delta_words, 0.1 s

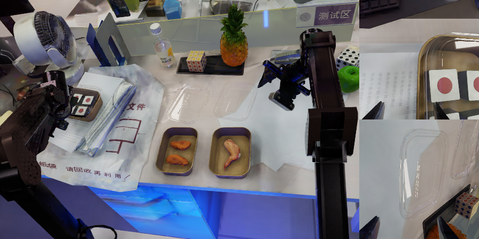R 95 744 643, -66 72 22, -68 -69 25, 52. L -581 704 637, -48 78 40, 35 -24 90, 42. Camera 834, -20 77 60, 97 24 0

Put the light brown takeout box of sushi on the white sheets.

R right 0 open 1 L right 2 down 7 away 6 tipaway 0 close 14
